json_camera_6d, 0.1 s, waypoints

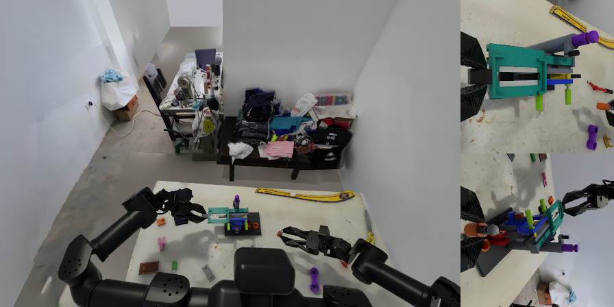R 234 365 1037, -83 -7 55, 44 -69 58, 19. L -124 297 1086, 70 44 57, 2 78 -62, 20. Camera 1182, 1 -63 -77
{"right": {"position": [0.234, 0.365, 1.037], "rotation": [-0.335, -0.725, -0.602, 0.438, -0.686, 0.582], "gripper": 0.019}, "left": {"position": [-0.124, 0.297, 1.086], "rotation": [0.718, -0.446, -0.535, 0.019, 0.781, -0.625], "gripper": 0.020}}

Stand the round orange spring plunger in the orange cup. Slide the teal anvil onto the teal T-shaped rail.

{"right": {"position": [0.234, 0.365, 1.037], "rotation": [-0.341, -0.721, -0.603, 0.446, -0.689, 0.571], "gripper": 0.000}, "left": {"position": [-0.096, 0.297, 1.086], "rotation": [0.715, -0.447, -0.537, 0.016, 0.779, -0.626], "gripper": 0.000}}
